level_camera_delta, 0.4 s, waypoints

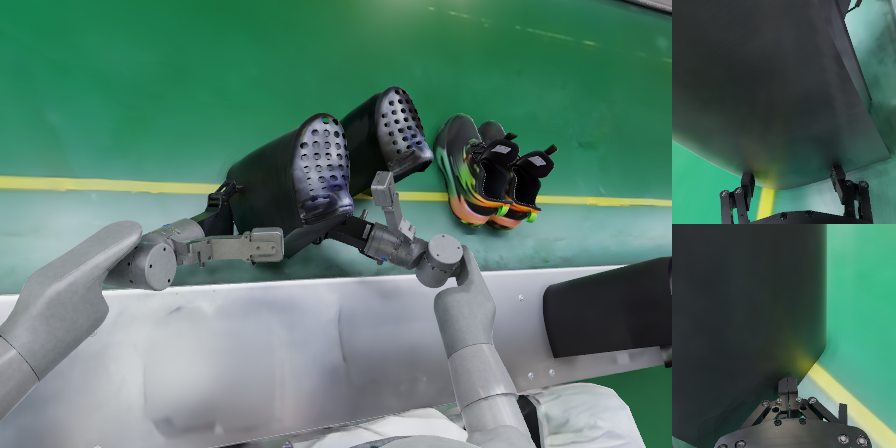R 429 913 393, -85 39 34, 42 13 90, 0. L 328 906 363, 69 46 55, 33 47 -82, 70. Camera 926, 46 82 34, 87 -49 0

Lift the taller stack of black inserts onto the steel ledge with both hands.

R491487495500497502500 L509481498502502497500
